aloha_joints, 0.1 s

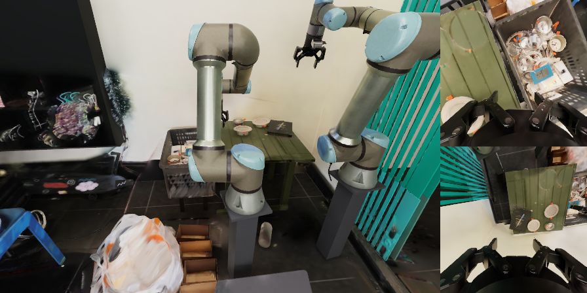R joints 80 -106 97 -99 -94 10, 460 -231 420, 30 -11 -95, 34 94 0, 88. L joints 73 -66 100 -125 -91 19, 607 225 67, -1 1 -100, 57 82 0, 88. Camera -581 531 603, 84 -23 -49, -26 -96 0
[1.278, -1.148, 1.752, -2.177, -1.580, 0.324, 1.00, 1.402, -1.849, 1.686, -1.728, -1.637, 0.181, 1.00]

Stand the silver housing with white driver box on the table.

[1.295, -1.182, 1.804, -2.195, -1.580, 0.331, 1.00, 1.402, -1.849, 1.686, -1.728, -1.637, 0.181, 1.00]
